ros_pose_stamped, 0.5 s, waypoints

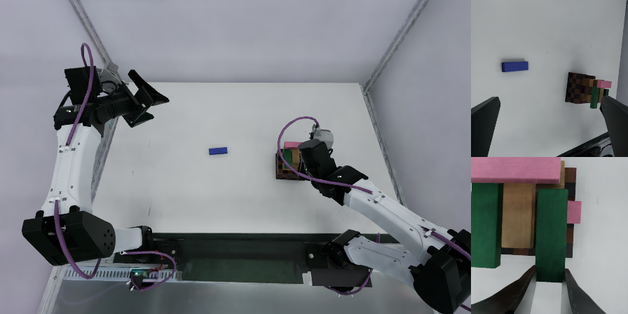R 267 -211 119, 73 -7 -68, -11 -99 -2, 24. L 366 264 299, 75 -42 -51, 11 -68 72, 92. Camera -103 13 852, 48 2 -88, 2 -100 -1
right_pose: {position: {x: 0.2666, y: -0.2109, z: 0.1193}, orientation: {x: 0.915, y: -0.055, z: 0.399, w: 0.015}}
right_gripper: {position: 0.0239}
left_pose: {position: {x: 0.3663, y: 0.2642, z: 0.2988}, orientation: {x: 0.844, y: 0.209, z: 0.360, w: 0.338}}
left_gripper: {position: 0.0916}

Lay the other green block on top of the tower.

right_pose: {position: {x: 0.2644, y: -0.2042, z: 0.1136}, orientation: {x: 0.918, y: -0.052, z: 0.392, w: 0.013}}
right_gripper: {position: 0.0383}
left_pose: {position: {x: 0.3663, y: 0.2642, z: 0.2990}, orientation: {x: 0.844, y: 0.208, z: 0.360, w: 0.338}}
